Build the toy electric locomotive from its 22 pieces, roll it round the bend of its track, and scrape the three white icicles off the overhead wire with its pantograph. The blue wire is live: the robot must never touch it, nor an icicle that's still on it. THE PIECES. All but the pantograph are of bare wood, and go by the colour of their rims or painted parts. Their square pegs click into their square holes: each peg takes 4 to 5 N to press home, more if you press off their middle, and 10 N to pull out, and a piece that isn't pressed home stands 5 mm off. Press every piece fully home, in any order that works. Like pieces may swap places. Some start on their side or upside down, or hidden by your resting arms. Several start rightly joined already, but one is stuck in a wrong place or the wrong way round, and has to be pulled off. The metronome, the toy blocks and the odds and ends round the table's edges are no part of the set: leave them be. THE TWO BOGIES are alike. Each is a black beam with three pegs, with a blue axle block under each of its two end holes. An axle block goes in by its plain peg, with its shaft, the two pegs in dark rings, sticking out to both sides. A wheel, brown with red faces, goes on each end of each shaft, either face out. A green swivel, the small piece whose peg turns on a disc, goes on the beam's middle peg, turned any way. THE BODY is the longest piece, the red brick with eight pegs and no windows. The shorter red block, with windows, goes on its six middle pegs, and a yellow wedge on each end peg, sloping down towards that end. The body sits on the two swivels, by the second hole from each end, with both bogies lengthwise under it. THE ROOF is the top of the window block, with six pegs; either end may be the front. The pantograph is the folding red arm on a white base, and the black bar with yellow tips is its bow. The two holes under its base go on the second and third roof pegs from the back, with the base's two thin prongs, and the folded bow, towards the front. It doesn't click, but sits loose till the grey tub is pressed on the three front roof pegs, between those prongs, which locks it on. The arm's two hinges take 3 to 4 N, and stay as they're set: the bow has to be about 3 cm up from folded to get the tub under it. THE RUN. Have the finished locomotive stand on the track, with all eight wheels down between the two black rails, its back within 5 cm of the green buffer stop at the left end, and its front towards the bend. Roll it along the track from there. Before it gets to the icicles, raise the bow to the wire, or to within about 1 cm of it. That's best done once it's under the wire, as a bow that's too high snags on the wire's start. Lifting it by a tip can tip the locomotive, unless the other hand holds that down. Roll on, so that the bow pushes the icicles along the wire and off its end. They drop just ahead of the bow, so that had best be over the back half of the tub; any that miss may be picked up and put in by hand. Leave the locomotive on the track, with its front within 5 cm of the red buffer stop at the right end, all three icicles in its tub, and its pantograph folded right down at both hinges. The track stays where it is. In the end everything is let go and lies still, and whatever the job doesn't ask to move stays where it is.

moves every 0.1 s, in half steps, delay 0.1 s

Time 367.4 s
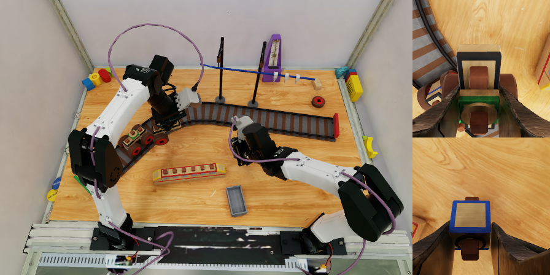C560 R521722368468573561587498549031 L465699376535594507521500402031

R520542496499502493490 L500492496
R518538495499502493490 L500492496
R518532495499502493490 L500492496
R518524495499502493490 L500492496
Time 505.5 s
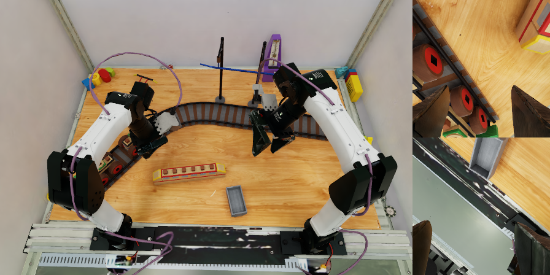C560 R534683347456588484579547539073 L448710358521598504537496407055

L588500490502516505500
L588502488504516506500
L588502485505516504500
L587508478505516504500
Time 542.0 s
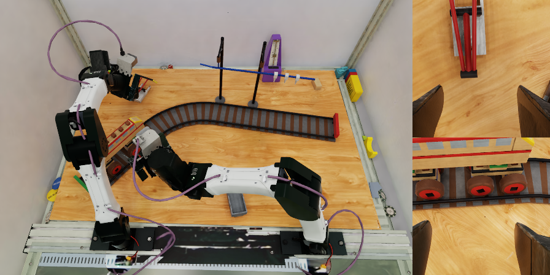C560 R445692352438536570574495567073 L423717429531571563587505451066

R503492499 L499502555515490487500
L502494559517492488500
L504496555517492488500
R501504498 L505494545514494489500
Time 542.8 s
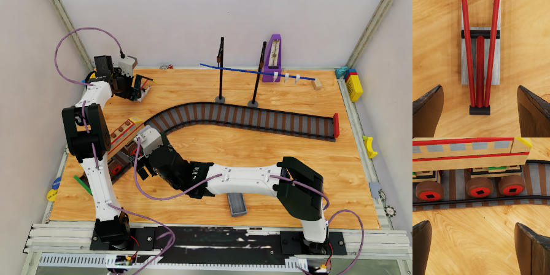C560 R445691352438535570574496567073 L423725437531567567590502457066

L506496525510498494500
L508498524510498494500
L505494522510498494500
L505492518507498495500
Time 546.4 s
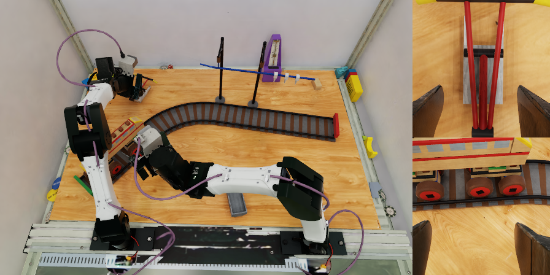C560 R445691352438535570574496567073 L424727441533563571590501457066

L507528499
L506530496
L506530492
L506530492
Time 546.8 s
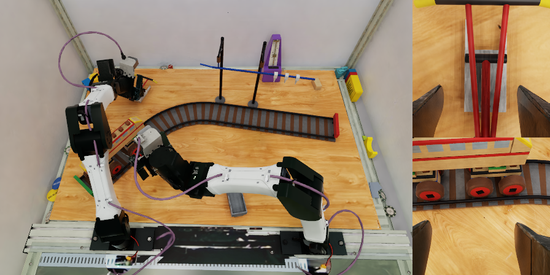C560 R445691352438535570574496567073 L424729442533561572590502457066

L506528492
L505530494
L506534492
L506532492
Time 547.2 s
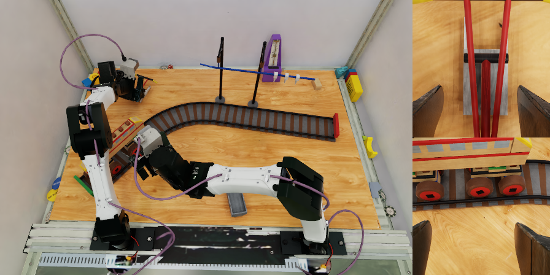C560 R445691352438535570574496567073 L424732443533561572590502457066

L506526492
L506518492
L506512492
L507512490
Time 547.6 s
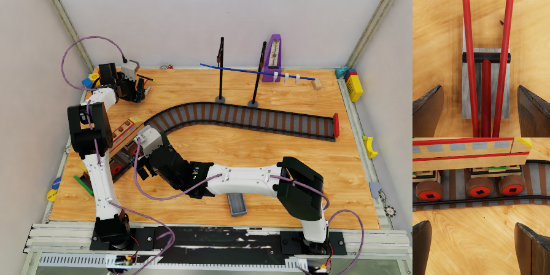C560 R445691352438535570574496567073 L424734443533561572590502457066

L507512490
L505512489
L505512489
L507512490
L507512490
L505512489
L505512489
L507512490
L507512490
L507512490
L505512489
L507512490
L505512489
L507512490
L507512490
L507512490
L505512489
L505512489
L506510492
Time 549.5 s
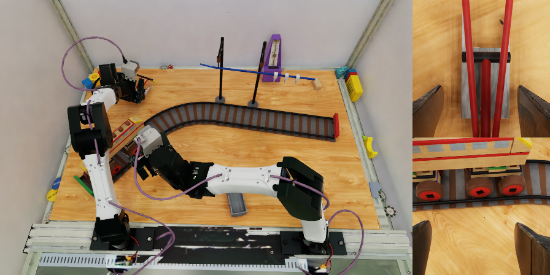C560 R445691352438535570574496567073 L424734442533561572590501457066

L505506494
L505504494
L505504494
L504504495
L505504494
L505504494
L505504494
L504504495
L505504494
L504504495
L504504495
L504502495
L504502495
L504504495
L504502495
L504504495
L504502495
L504502495
L504502495
L504502495
L504502495
L504502497
L504498500
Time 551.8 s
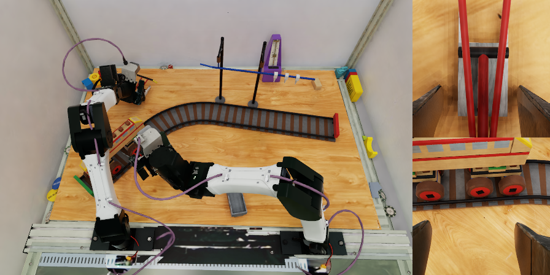C560 R445691352438535570574496567073 L424735441533562571590501457066

L503498499
hold
hold
L500496500500500500463
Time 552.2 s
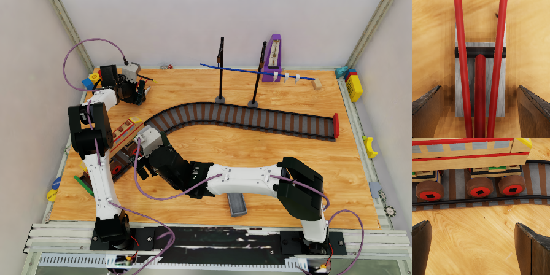C560 R445691352438535570574496567073 L424736441534562571590501457066

L499496502500500500463
L499496502500500500473
L499496502500500500488
L499496502500500500488
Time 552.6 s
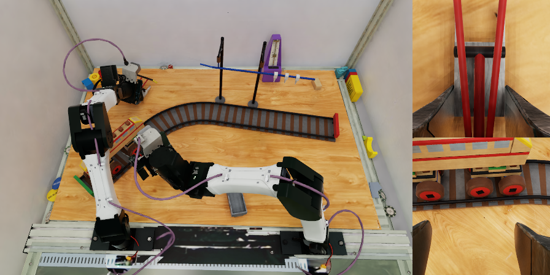C560 R445691352438535570574496567073 L424736441534563570590500457042

L499496502500500500488
L499496502
L499496502
L499496502
L499496502
L499496502
L499496502
L499496502
L499496502
L499496502
L499496502
L499496502
L499496502
L499496502
L499496502
L499496502
L499496502
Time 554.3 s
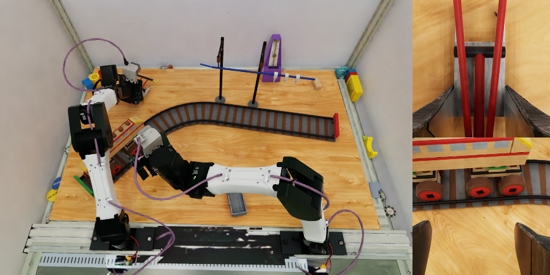C560 R445691352438535570574496567073 L425736441534563570590500457042

L499496502
L500496504
L501496503
L501496503
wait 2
L499482502
L499466502
L495442496
L489420490501502503490
L471398464500506504490
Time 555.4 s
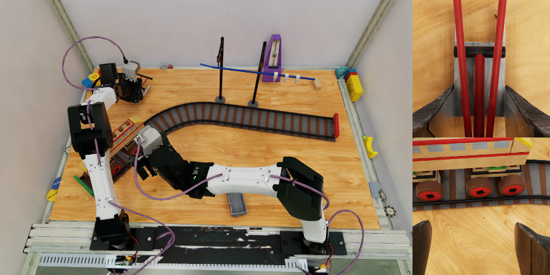C560 R445691352438535570574496567073 L425734441534564569590499457042

L452372443503508508490
L440358419505512509490
L443386434505510507490
L445412417500512509490
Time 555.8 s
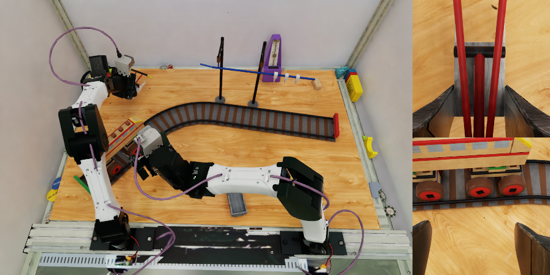C560 R445691352438535570574496567073 L420719435535564568589501454042

L462450410493514505490
L468468397488514505490
L474458394491514505490
L477460420496510505490
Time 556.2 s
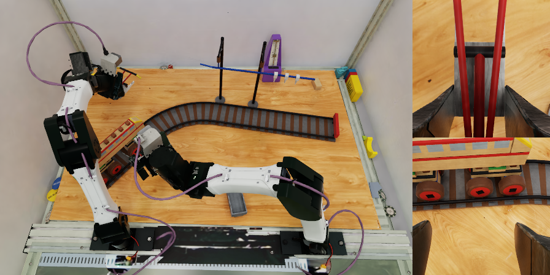C560 R445691352438535570574496567073 L413710425536566566587503450042

L479456421498512504490
L482460418498512504490
L483464403495514502490
L485472417496510500490
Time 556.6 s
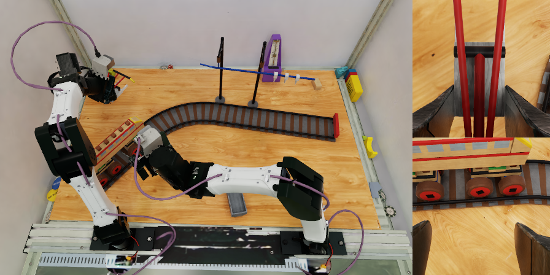C560 R445691352438535570574496567073 L409703415537567564585505447042

L490466417497510501490
L495470411498512499490
L498472396496514498490
L498476414496510498490
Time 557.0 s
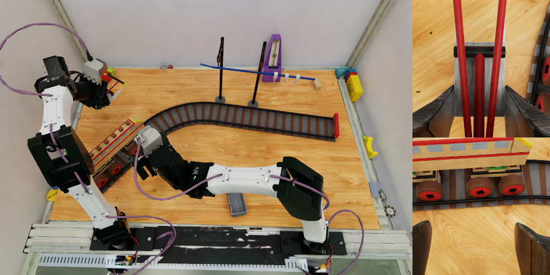C560 R445691352438535570574496567073 L406698405538568563583506444042

L502472414498510499490
L510476411499512497490
L511480396497514496490
L507484412497510496490
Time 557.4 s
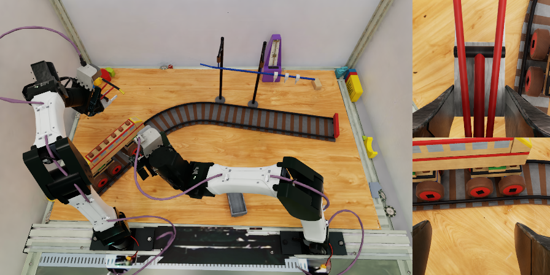C560 R445691352438535570574496567073 L405693394540567562581507441042

L512480412499510497490
L523486409498512495490
L525488394497514492490
L520490414499510493490
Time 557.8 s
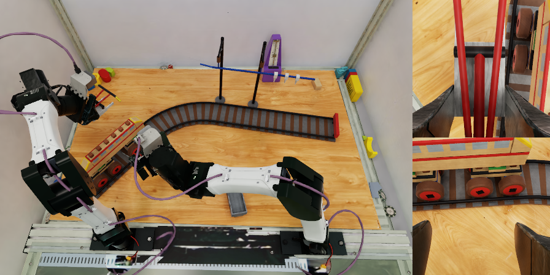C560 R445691352438535570574496567073 L405688383541567562579508439042

L527492413499510493490
L535500410500512491490
L539504399500512491490
L533502416500510491490
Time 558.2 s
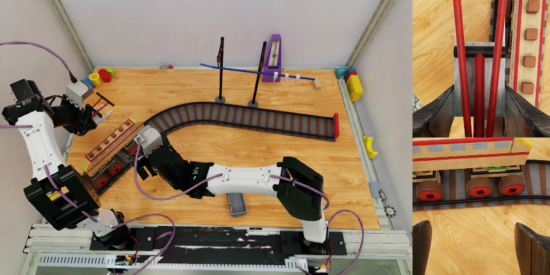C560 R445691352438535570574496567073 L406686372543566562577509437042

L535512428502510492490
L535526442500510491490
L532540444498508490490
L527534451498506490490
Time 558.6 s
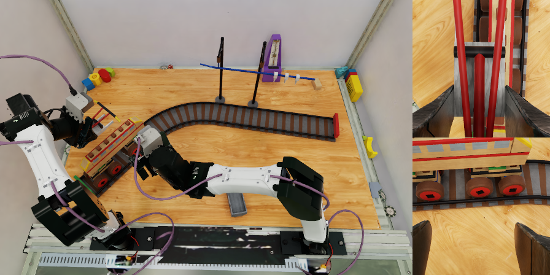C560 R445691352438535570574496567073 L409686363545564562575511435042

L521522466500506491490
L518522478500504491490
L516526486498504490490
L512532488498502490490
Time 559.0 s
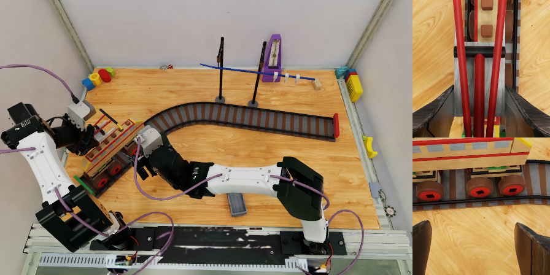C560 R445691352438535570574496567073 L410688359546564562574510434042

L508530493499502493490
L506528496501502494490
L506526496501502494490
L506524496501502494490
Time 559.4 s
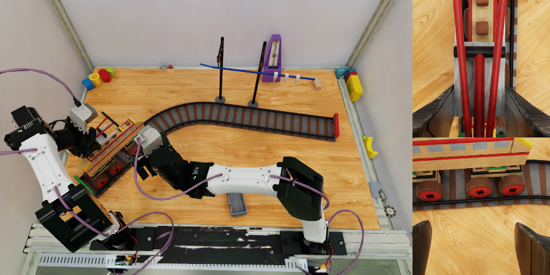C560 R445691352438535570574496567073 L410692359547564561574509433042

L507518495501502494490
L507514495501502494490
L508512493499502493490
L509512491499502493490
